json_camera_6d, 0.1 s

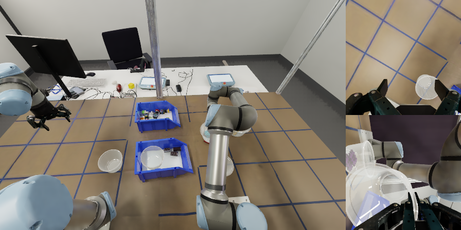R 250 63 883, -20 61 -76, 3 -78 -63, 7. L -565 52 705, -2 64 76, 82 -43 38, 90. Camera 901, 0 -68 -74
{"right": {"position": [0.250, 0.063, 0.883], "rotation": [0.978, 0.150, -0.142, 0.028, -0.777, -0.629], "gripper": 0.007}, "left": {"position": [-0.565, 0.052, 0.705], "rotation": [-0.578, -0.630, 0.518, 0.816, -0.432, 0.384], "gripper": 0.090}}

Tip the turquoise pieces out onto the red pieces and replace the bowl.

{"right": {"position": [0.246, 0.067, 0.863], "rotation": [0.979, 0.149, -0.139, -0.023, -0.594, -0.804], "gripper": 0.007}, "left": {"position": [-0.565, 0.052, 0.705], "rotation": [-0.578, -0.631, 0.518, 0.816, -0.432, 0.384], "gripper": 0.090}}
